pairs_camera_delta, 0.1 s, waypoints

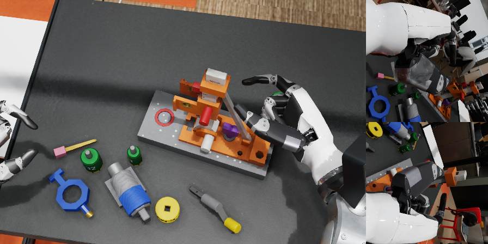R 85 -37 642, -94 -35 2, 31 -81 49, 38, tips 11 78 184, 0 131 183, -11 82 116, -28 85 117, -46 87 119. L -193 23 587, 99 -2 11, 3 100 -4, 25, tips 6 -83 183, -4 -125 180, -16 -84 118, -33 -83 117, -51 -87 118. Camera 765, 0 -41 -91

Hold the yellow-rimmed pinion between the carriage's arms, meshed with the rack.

R: position x=+1 y=-1 z=-1 rotation rx=+0.4 ry=+0.0 rz=+0.4 grip=+9 thumb thumb_x=+0 thumb_y=+0 thumb_z=+0 index index_x=+0 index_y=+0 index_z=+0 | L: position x=+0 y=+0 z=+0 rotation rx=-0.2 ry=+0.7 rz=-0.3 grip=+3 thumb thumb_x=+0 thumb_y=-1 thumb_z=+0 index index_x=+0 index_y=+0 index_z=+0 middle middle_x=+0 middle_y=+0 middle_z=+0
